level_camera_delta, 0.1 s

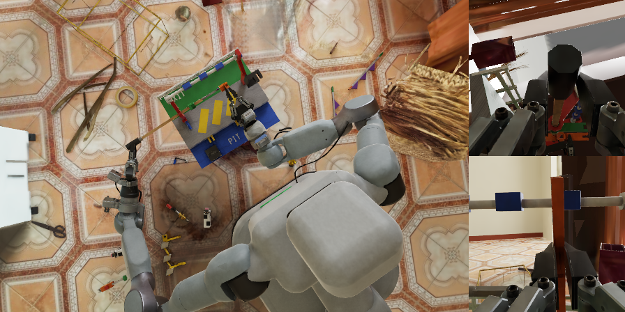R -28 1075 301, -54 -23 81, 83 -3 55, 8. L -364 1118 99, 13 -20 97, 15 -96 -22, 22. Camera 1533, 0 100 5, 100 0 0

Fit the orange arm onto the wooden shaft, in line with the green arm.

R508514504500502502492 L500500500500500500478
